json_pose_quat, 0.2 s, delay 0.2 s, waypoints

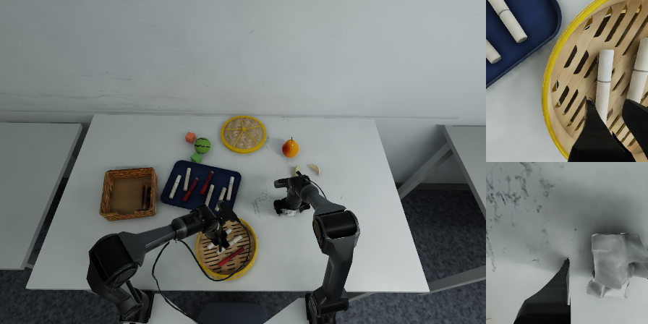R 338 -228 13, -1 0 -100, 18 -98 0, 83. L 214 48 74, 10 -10 -99, -74 -68 -1, 33. Camera -103 -31 1045, 54 -1 -84, 1 -100 2
{"right": {"position": [0.338, -0.228, 0.013], "rotation": [0.000, 0.996, 0.090, -0.004], "gripper": 0.083}, "left": {"position": [0.214, 0.048, 0.074], "rotation": [0.024, 0.913, -0.402, 0.065], "gripper": 0.033}}

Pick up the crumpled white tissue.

{"right": {"position": [0.336, -0.228, 0.013], "rotation": [0.003, 0.996, 0.090, -0.011], "gripper": 0.082}, "left": {"position": [0.218, 0.044, 0.066], "rotation": [0.029, 0.910, -0.408, 0.067]}}
